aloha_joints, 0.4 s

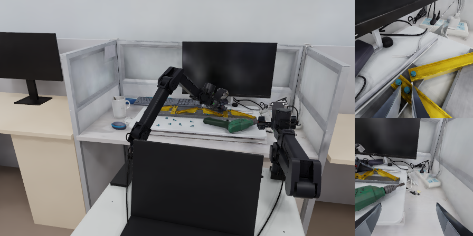R joints 6 2 2 -4 5 -6, 243 -293 111, 99 2 -11, 3 -99 11, 88. L joints -30 131 94 9 13 9, 528 -48 34, 61 -62 -50, -71 -70 0, 17. Camera -964 -97 593, 90 20 -39, 22 -98 1
[-0.530, 2.295, 1.638, 0.159, 0.220, 0.154, 0.19, 0.108, 0.034, 0.032, -0.078, 0.079, -0.104, 1.00]

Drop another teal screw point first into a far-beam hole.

[-0.535, 2.271, 1.720, -0.028, 0.198, 0.208, 0.18, 0.108, 0.034, 0.032, -0.078, 0.079, -0.104, 1.00]
